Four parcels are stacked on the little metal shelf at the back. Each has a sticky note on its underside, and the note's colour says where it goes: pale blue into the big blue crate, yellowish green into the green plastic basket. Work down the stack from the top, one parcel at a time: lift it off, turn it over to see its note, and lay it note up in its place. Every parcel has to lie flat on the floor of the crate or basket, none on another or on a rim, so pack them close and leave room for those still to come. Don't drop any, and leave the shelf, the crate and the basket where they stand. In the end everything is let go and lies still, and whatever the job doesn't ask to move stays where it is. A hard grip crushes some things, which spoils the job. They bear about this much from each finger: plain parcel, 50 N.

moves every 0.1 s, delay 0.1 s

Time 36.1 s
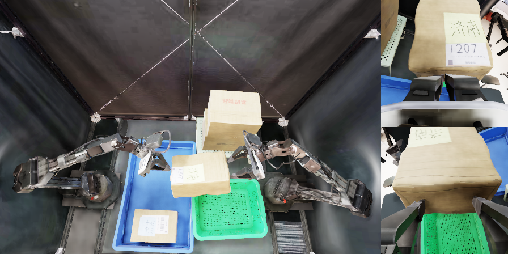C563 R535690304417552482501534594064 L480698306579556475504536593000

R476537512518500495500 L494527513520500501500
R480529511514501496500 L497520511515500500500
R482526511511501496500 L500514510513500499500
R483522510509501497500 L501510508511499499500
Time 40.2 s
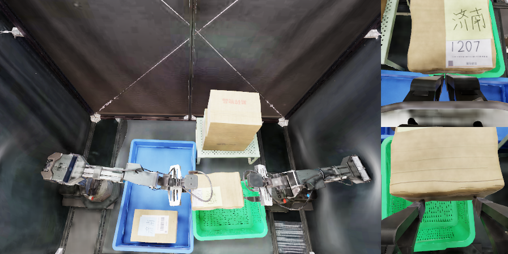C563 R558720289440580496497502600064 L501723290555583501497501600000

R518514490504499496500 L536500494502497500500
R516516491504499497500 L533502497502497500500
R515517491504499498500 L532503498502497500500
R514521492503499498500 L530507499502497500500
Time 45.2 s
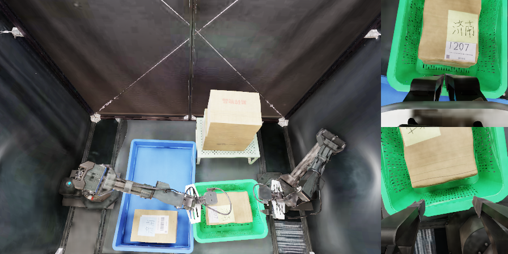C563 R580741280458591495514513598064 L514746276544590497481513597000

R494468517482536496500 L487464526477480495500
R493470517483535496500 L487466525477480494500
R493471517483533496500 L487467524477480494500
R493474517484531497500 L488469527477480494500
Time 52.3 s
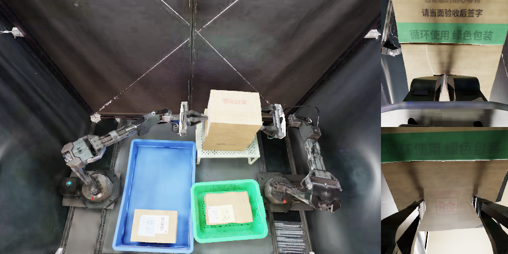C563 R569687358401490505495500400064 L520689358600494496496499400000

R488475481512496501500 L503480473512503498500
R485470474519496502500 L500471465518504496500
R483472471523495502500 L498471461522504494500
R483477471523495502500 L497476459522505494500
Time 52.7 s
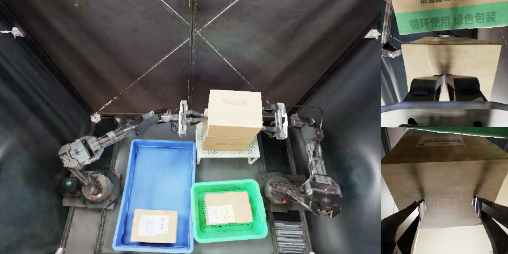C563 R568678353401487504494517402064 L518682354600492495496516401000

R483482471523495502500 L497483460521505495500
R483485471523494502500 L498489459521506495500
R483488472523494502500 L498494460521506496500
R483490474522494502500 L498498460521506496500
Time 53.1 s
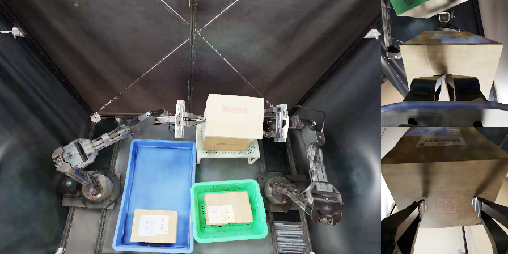C563 R565673346401485499495540408064 L516676348599488491496539408000

R483492474523494502500 L498501461521507497500
R483494475523494501500 L498502461521507497500
R483496476523494501500 L498506462522507498500
R483497477522494501500 L498509462522507498500
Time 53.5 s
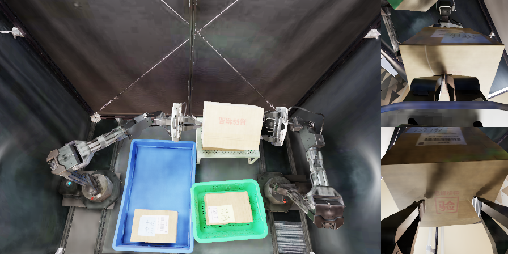C563 R561671339402484491496565425064 L511673341597485483497565424000

R483498477522494501500 L498511463522507498500
R483499478523494501500 L498513464521507499500
R483502480523494500500 L498515465521507499500
R483503481523494500500 L498517466522508500500
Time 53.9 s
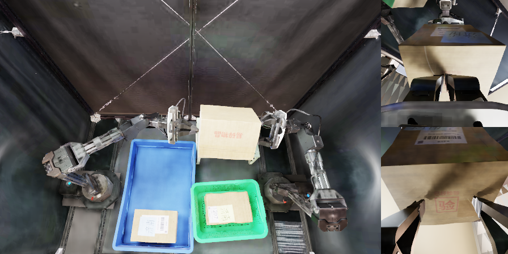C563 R557671332403486483497583445064 L508673334596486476498582443000

R483504482523494500500 L498520467522508500500
R483504482522494501500 L499521468522507500500
R482505484522495501500 L498522471521506500500
R482506483522495501500 L498524473521506501500
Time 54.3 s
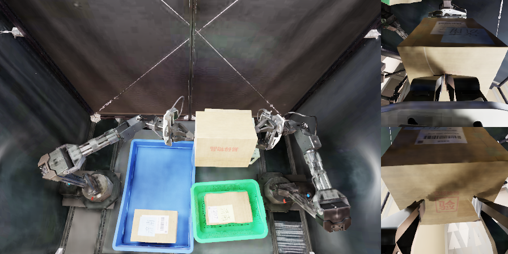C563 R554672328403490476499594465064 L504675328594490468498593464000

R482506483523494500500 L498525474522506501500
R482506484523494501500 L498526476522506502500
R481506484523494501500 L497527477521506502500
R481507485522495501500 L497527478521506502500
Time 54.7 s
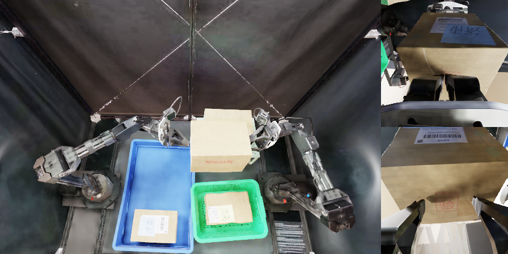C563 R550675323405497470500600491064 L500678323592497462499600490000

R481507485522495500500 L497527480521505501500
R480506485522495501500 L497527482521505502500
R480507486522495501500 L496525482522505502500
R480507486522495501500 L497526483522505502500
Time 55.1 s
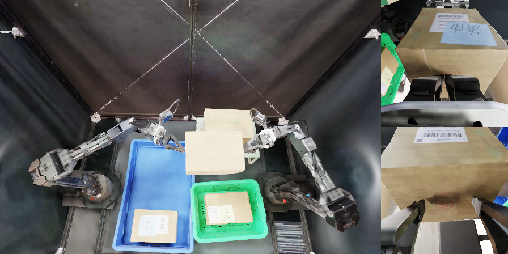C563 R545679318406507465501599517064 L495682318590507458500599517000

R480507487523495500500 L497526484522505501500
R480507488522495500500 L496526486521504502500
R480507489522495500500 L496525488521504502500
R479507489523495500500 L497524490521503502500
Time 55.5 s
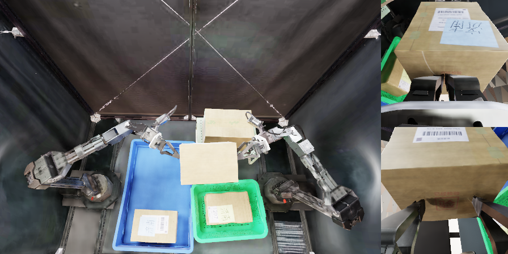C563 R541684314409519464502591542064 L491687314588519456501591542000

R480508490523495500500 L497524493522503502500
R480509491523496499500 L497523496522502502500
R480510493522496499500 L498522499522501502500
R481510494522496499500 L498521500522500501500
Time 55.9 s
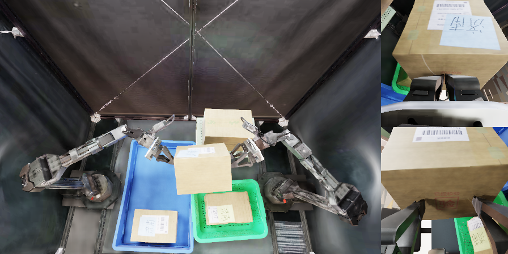C563 R536689310412534466503574567064 L486694309584535458503574567000

R481511496523497498500 L499520501522500501500
R481512496523497498500 L498519502522501501500
R480513498523497498500 L498519503522501502500
R480513500523497498500 L498519503522500502500
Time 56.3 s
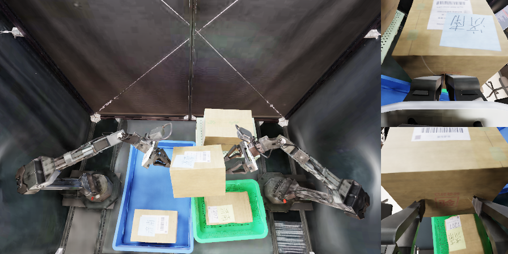C563 R533695307416547473503554584064 L483700309581547466503554584000

R480513502523498498500 L498519503523500502500
R479514503523498498500 L498520504523501502500
R479514505523499498500 L497520505523501502500
R479513506522499498500 L498518506521500502500
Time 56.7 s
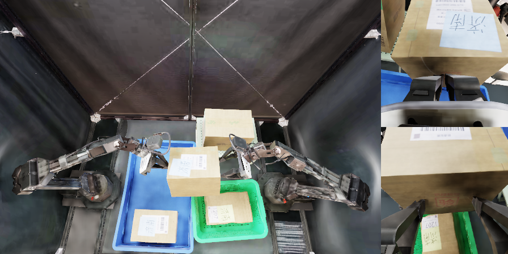C563 R530701307419556483502532595064 L480705309579557478504532595000

R482507505516499500500 L501513504515500501500
R484505504512500500500 L503509504512500500500
R485505505511501501500 L503507504511499499500
R485505504510500501500 L504507502510500499500
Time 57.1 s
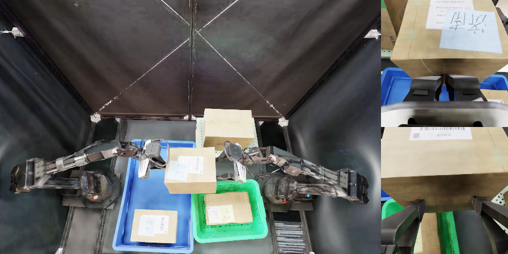C563 R527705308422562494502513599064 L477710311577563489503513599000

R485505503509500501500 L504506501509500499500
R486505504509500501500 L505505502508500499500
R487503503506500501500 L506503500506500499500
R488503503505500501500 L506501500504500499500
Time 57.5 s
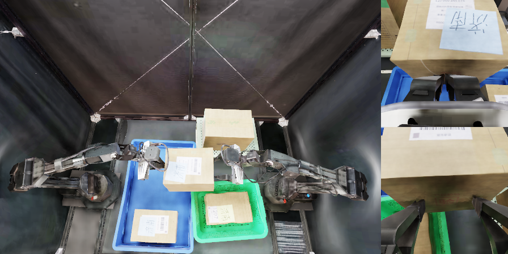C563 R526707309423564499502504600064 L475712312575566495503504600000

R489504503504500501500 L506501500504501499500
R490503502503500502500 L506501499503501498500
R490501501 L507500498
R490498501 L507499497
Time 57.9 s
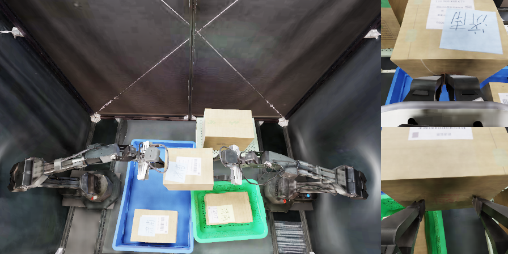C563 R525709309424564501502501600064 L475712312575566497503501600000

R491498501 L508500498
R491497501 L508499498
R491497501 L508499498
R491496501 L508500498
R491496501 L508499498
R491497501 L508500498
R491496501 L508499498
R490496501 L508499498
R490496501 L508500498
R491496501 L508499498
R483498498501500502500 L501502495
R475500494502500501500 L494504492
R464502490502501500500 L482507487501501499500
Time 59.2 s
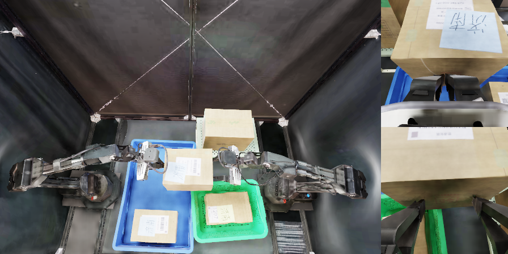C563 R523712308425567501502502600064 L473712311575566497503501600000

R457501487503501501500 L475510485
R462497490503500502500 L481511488
R461497491503500503500 L479514488502502501500
R457496490503500503500 L476517488
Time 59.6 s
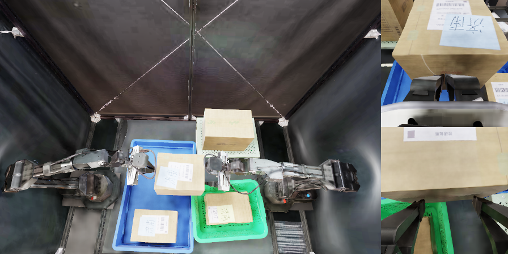C563 R515717304430571502503501600064 L464714308576565497503501600000

R462493491503500504500 L480515489
R461495491503500504500 L479518489502501502500
R458496490503500504500 L476521489
R463494492503500505500 L481519491502501502500
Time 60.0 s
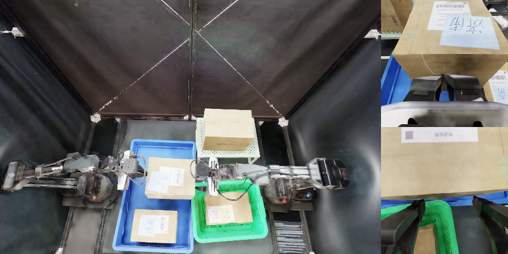C563 R505722300434575503504500600064 L455717304575566497503500600000

R465499493503500506500 L483524492503502502500
R464504493502500505500 L481530493503501502500
R469501495502500506500 L485527494502501501500
R473505496502500506500 L490531496503502501500
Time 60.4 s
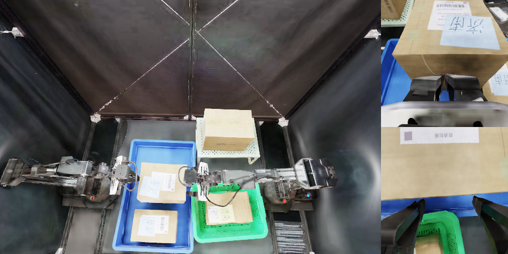C563 R495730296436577503504499600064 L445725299574568497504500600000

R476512497502500506500 L492536499503501501500
R480508498502500506500 L495531499
R484513499501499506500 L498533499
R487520500501499505500 L500537500
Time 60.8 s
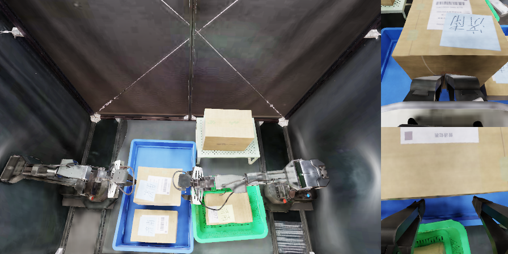C563 R492739294437577504505499600064 L441736298573569497505500600000

R489517501501499505500 L501534501
R490517501501499505500 L503533502
R491517501501499506500 L504533502
R491516501502500506500 L504532502
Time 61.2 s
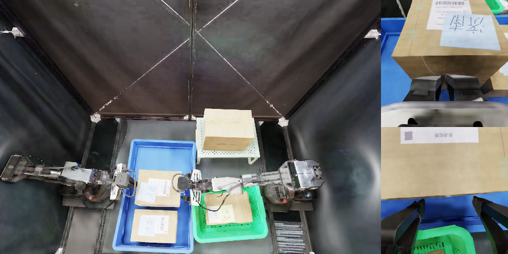C563 R491750294437578504505499600064 L441747298573568496505500600000

R492507502501500505500 L503524503
R491503502501499505500 L503520503
R491502503501499505500 L503519503
R491502503501499506500 L503519504
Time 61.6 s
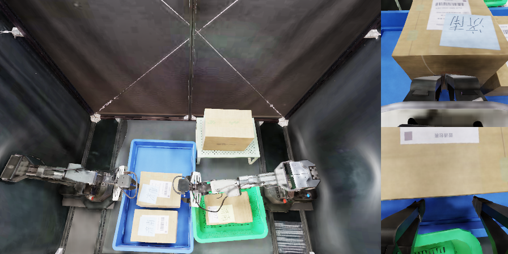C563 R491757293438578504505499600064 L441753298573568496506499600000

R491498503501499506500 L503516504
R491496503501499506500 L502513504
R490495503501499505500 L502513503
R490494503501499505500 L502512503
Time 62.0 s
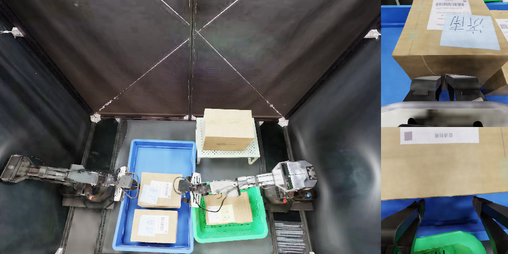C563 R492761294437578504505499600064 L441756298573568496505500600000

R491494502501499505500 L502511503502500501500
R492494502501499505500 L501510503
R493493502501499504500 L501507502
R493493501501499504500 L502505502
